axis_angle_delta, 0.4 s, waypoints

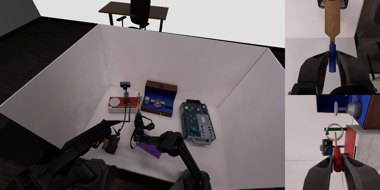R 427 72 151, 99 8 -12, -11 -3 -99, 13. L 192 310 238, 16 50 -85, -97 22 -6, 14. Camera -66 26 987, 63 3 -78, 9 -100 3

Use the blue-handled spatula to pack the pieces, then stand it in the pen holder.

right position: 0.0 0.1 0.5; rotation: 0.70 -0.69 0.19 0.6; gripper: 0.0
left position: -0.5 0.3 -0.9; rotation: 0.48 0.87 0.03 3.7; gripper: 0.0
